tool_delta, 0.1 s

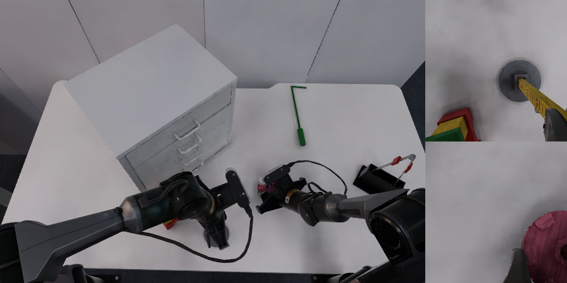R 169 835 287, -30 82 48, 85 0 53, 55. L 7 676 168, 24 96 10, 39 0 -92, 7. Camera 892, -1 88 48, 100 1 0

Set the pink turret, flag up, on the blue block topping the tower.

R504499499500501500490 L489492499500499501493
